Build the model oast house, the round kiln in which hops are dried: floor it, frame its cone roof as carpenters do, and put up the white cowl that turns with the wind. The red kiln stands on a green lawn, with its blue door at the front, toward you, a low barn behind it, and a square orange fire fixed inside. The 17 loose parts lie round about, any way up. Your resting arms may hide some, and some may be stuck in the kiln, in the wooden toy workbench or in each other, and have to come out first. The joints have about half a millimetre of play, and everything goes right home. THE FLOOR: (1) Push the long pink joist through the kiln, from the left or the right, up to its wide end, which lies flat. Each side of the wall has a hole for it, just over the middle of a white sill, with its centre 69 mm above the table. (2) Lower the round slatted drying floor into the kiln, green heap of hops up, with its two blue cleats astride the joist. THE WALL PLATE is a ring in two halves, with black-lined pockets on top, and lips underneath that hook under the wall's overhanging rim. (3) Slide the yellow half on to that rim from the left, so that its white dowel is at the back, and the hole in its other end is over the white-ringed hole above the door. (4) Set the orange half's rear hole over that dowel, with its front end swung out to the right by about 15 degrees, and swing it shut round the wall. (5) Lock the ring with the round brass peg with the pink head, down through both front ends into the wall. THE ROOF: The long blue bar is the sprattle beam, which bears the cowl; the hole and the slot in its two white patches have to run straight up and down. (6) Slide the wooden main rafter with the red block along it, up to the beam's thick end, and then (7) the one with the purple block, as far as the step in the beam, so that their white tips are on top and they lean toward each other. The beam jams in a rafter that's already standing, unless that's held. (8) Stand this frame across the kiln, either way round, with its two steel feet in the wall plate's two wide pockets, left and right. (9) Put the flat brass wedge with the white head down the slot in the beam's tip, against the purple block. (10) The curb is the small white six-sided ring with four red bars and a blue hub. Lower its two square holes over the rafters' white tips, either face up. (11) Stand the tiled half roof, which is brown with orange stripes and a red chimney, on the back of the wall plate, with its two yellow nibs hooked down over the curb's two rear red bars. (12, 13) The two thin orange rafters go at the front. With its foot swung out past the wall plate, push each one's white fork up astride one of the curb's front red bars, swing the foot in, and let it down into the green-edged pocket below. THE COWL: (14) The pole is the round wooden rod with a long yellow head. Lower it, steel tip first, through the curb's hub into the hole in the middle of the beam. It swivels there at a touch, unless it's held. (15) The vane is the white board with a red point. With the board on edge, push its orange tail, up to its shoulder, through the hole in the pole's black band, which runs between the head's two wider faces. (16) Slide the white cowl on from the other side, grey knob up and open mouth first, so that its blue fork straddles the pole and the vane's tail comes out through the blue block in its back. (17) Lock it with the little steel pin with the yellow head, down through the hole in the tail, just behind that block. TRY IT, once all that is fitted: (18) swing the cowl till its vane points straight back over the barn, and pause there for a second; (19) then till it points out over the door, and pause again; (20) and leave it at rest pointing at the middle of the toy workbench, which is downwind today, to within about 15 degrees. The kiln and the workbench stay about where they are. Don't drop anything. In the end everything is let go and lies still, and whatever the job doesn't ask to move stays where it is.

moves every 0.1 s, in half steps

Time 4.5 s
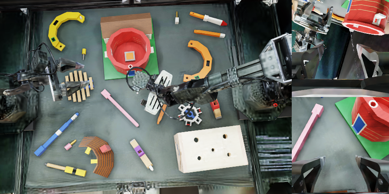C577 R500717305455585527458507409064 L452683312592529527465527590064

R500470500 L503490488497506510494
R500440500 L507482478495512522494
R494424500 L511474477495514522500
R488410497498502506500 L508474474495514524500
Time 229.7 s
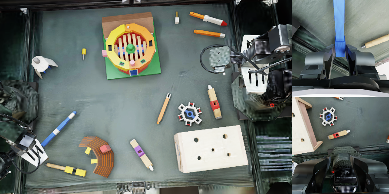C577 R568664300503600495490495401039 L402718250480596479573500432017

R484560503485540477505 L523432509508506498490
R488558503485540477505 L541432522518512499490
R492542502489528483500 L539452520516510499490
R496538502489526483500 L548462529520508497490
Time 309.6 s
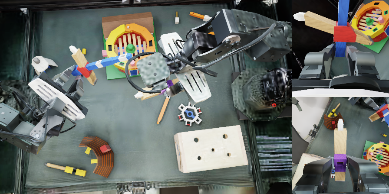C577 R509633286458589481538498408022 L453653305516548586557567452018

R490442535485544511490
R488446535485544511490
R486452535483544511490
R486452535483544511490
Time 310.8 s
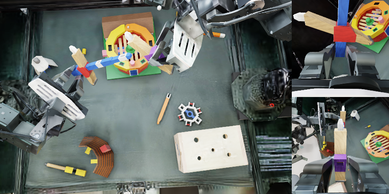C577 R502618298437577490473466410022 L453653305516548586557567452018

R469510516498510504490
R475516517500506502490
R475518515
R475520513
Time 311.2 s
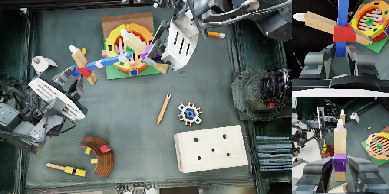C577 R500619299435575491472464411022 L453653305516548586557567452018

R473520512
R473522512
R475520513
R479516513
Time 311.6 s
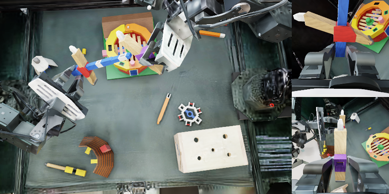C577 R497620299435575491471464411022 L453653305516548586557567452018

R483512511
R485512511
R487512511
R487510511
R487510511
R487510511
R487510511
R489508511
R489508511
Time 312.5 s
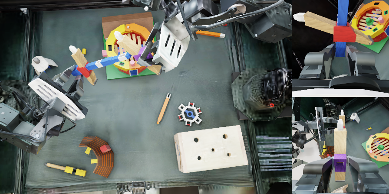C577 R497621299435575491471464411022 L453653305516548586557567452018

R491506510
R491506510
R491506510
R492506508
R494506508
R494506508
R494506508
R494506508
R494506508
R494506508
R494504508
R496502506
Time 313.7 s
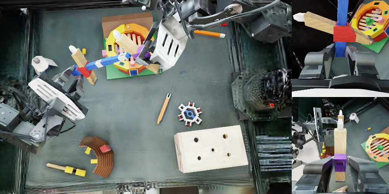C577 R496622300435576492470465411022 L453653305516548586557567452018

hold
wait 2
R496496502498500498490
R494494506496500496490
R496490506
